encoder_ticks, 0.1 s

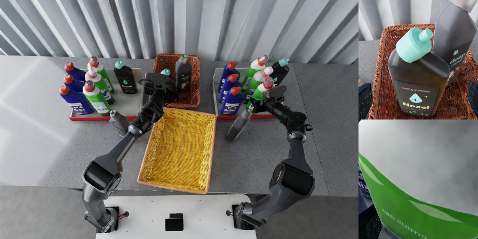R joints -27 105 -76 68 42 -96, 486 -385 138, 81 32 -49, 40 -92 5, 62. L joints -34 114 -101 38 31 -48, 515 37 199, 86 -14 -49, -17 -99 0, 99. Camera -4 -8 926, 44 -1 -90, -2 -100 1
1743,3240,1181,2823,2529,951,62,1665,3347,893,2482,2405,1502,99

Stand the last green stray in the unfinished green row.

1743,3252,1191,2823,2563,932,21,1665,3347,893,2482,2405,1502,100
